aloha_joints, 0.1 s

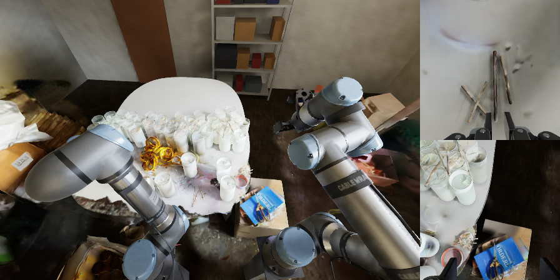R joints -71 -54 -112 -78 82 15, 376 -329 419, 45 1 -89, 2 -100 0, 88. L joints -40 -114 -107 -49 90 124, 466 625 45, 0 0 -100, -96 -27 0, 17. Camera -109 21 925, 68 -3 -73, -7 -100 -2
[-0.698, -1.982, -1.865, -0.863, 1.573, 2.172, 0.20, -1.247, -0.947, -1.957, -1.360, 1.432, 0.266, 1.00]

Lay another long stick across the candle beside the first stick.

[-0.693, -1.990, -1.864, -0.853, 1.571, 2.170, 0.20, -1.247, -0.947, -1.957, -1.360, 1.432, 0.266, 1.00]
